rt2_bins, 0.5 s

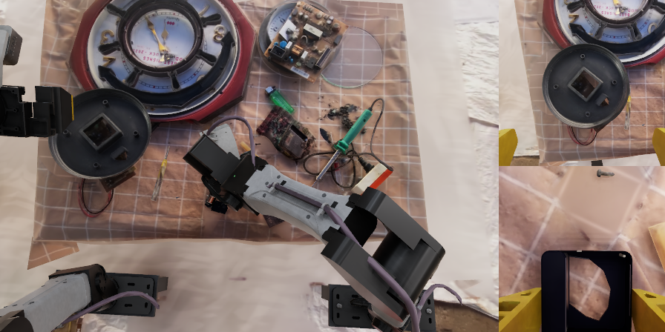R 269 43 18, 38 14 -92, 42 -91 3, 56. L 274 319 320, 48 -1 -88, -2 -100 0, 94. Camera 61 -11 814, 26 1 -96, 5 -100 0

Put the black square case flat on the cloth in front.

0 128 129 128 128 128 128 115 128 128 128 128 128 128 0
